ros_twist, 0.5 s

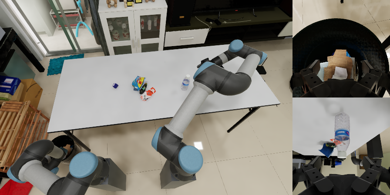R 652 -484 946, -20 84 -50, -97 -23 0, 85. L 277 800 307, 64 -11 -76, -17 -98 0, 85. Camera -147 -41 1812, 55 -2 -83, -4 -100 -1

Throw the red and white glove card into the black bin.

right_twist: {linear: {x: 0.000, y: 0.000, z: 0.000}, angular: {x: 0.00, y: 0.00, z: 0.00}}
right_gripper: {position: 0.085}
left_twist: {linear: {x: -0.054, y: 0.020, z: 0.203}, angular: {x: 0.00, y: 0.00, z: -0.01}}
left_gripper: {position: 0.077}
